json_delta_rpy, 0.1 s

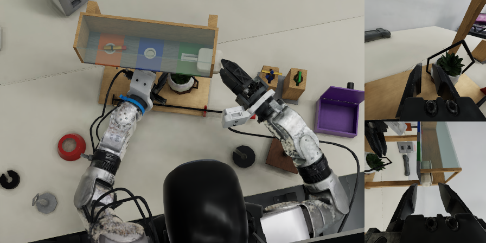R 335 -100 214, 83 56 0, 1 -2 100, 40. L 414 23 60, 75 -61 -25, -63 -78 1, 18. Camera -5 42 1085, 27 -4 -96, -16 -99 0

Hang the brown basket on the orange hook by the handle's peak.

{"right": {"position": {"x": 2.7, "y": 1.3, "z": 0.0}, "grip": 0.52}, "left": {"position": {"x": 1.9, "y": -1.5, "z": -0.7}}}
